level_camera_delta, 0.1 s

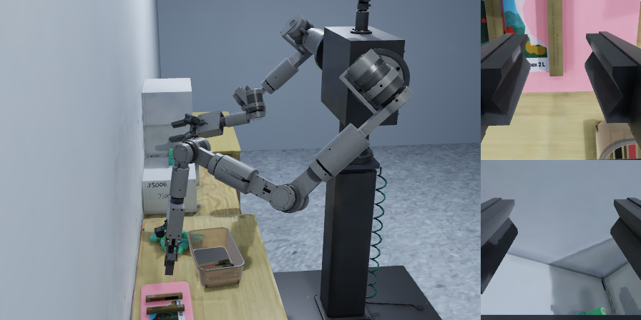R -259 652 2097, -93 26 24, 5 -57 82, 57. L -206 852 1438, -15 99 -2, -16 0 99, 34. Camera 972, 0 34 94, 100 0 0

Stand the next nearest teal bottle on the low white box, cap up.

R500496486501500500501 L500500500500500500502
